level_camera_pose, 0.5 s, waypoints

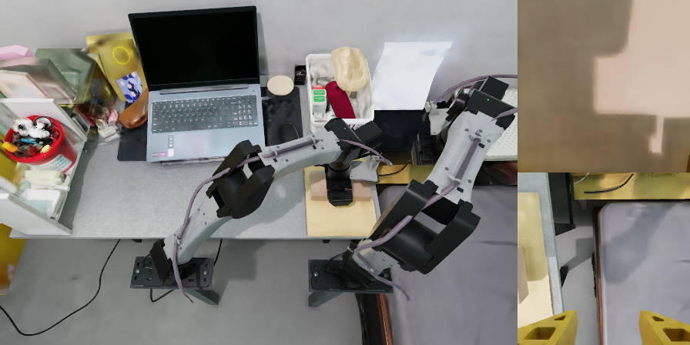R 396 659 374, 14 97 20, 99 -13 -4, 39. L 206 804 370, 19 98 -3, -2 -2 -100, 80. Camera 857, -2 89 46, 100 2 0
R599665343514597520599487496039 L551701343519598497498498400080

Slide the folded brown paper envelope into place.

R600664343514597520599486497040 L553703342519598499498500400070
